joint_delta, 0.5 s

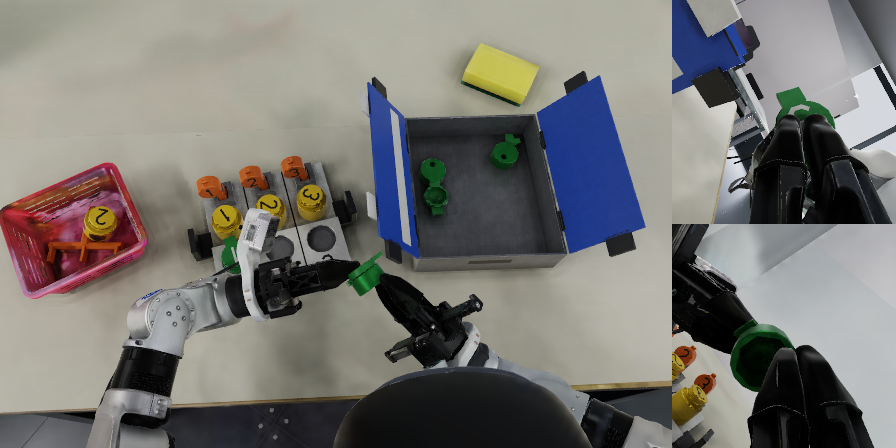R joints -24 -48 53 -17 -30 -13 -41, 246 -5 152, 59 67 44, 10 -60 79, 4. L joints -36 40 -14 16 -86 58 -57, 268 34 142, 13 -96 25, -42 18 89, 0. Camera 76 54 682, 41 -2 -91, -4 -100 0

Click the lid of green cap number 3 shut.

R498502499499500504506496 L460510482539524524449500
